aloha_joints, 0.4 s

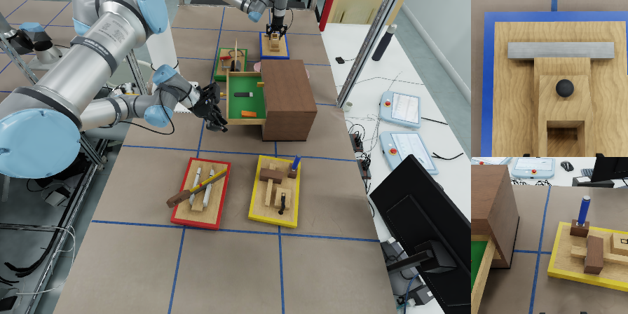R joints 20 -132 143 -45 67 71, 344 -471 276, 62 4 -79, 7 -100 0, 37. L joints -62 -111 -82 -100 -125 -126, 613 533 93, 0 9 -100, 100 1 0, 66. Camera 415 -1131 1006, -2 57 -82, 100 5 1
[-1.090, -1.946, -1.423, -1.743, -2.187, -2.200, 0.75, 0.352, -2.309, 2.488, -0.792, 1.175, 1.233, 0.42]

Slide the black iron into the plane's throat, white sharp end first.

[-1.119, -1.948, -1.483, -1.660, -2.197, -2.167, 0.75, 0.352, -2.309, 2.488, -0.792, 1.175, 1.233, 0.41]
